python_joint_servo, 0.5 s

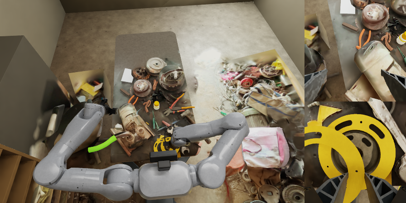R joints 7 -44 -40 -131 161 -4 -55, 236 -97 57, 2 9 -100, -10 -99 -9, 22. L joints 112 17 -111 -113 -117 47 17, 462 296 283, 55 -15 -82, -28 -96 -1, 83. Camera -98 47 1282, 51 -3 -86, -8 -100 -2
right.servo_j([0.120, -0.773, -0.700, -2.279, 2.810, -0.069, -0.960])
right.gripper.move(0.022)
left.servo_j([1.948, 0.291, -1.936, -1.969, -2.047, 0.814, 0.302])
left.gripper.move(0.083)

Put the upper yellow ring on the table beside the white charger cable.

right.servo_j([-0.151, -1.137, -0.507, -2.145, 2.829, -0.319, -1.066])
right.gripper.move(0.011)
